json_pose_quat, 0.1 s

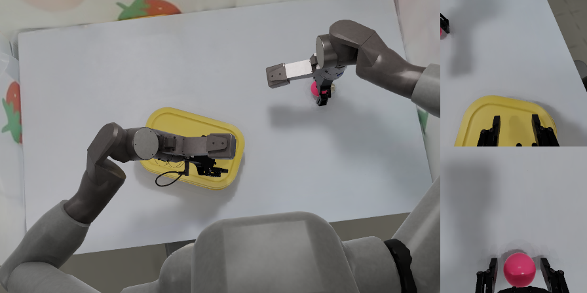R 400 -285 21, -1 -7 -100, 99 -10 -1, 61. L 256 -4 102, -16 -63 -76, -97 26 -2, 46. Camera 110 32 1080, 18 -4 -98, -20 -98 0
{"right": {"position": [0.400, -0.285, 0.021], "rotation": [0.021, 0.742, 0.670, -0.028], "gripper": 0.061}, "left": {"position": [0.256, -0.004, 0.102], "rotation": [0.271, 0.568, -0.746, 0.219], "gripper": 0.046}}

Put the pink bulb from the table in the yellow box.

{"right": {"rotation": [0.020, 0.741, 0.670, -0.028], "gripper": 0.060}, "left": {"position": [0.256, -0.021, 0.106], "rotation": [0.235, 0.540, -0.791, 0.169], "gripper": 0.045}}
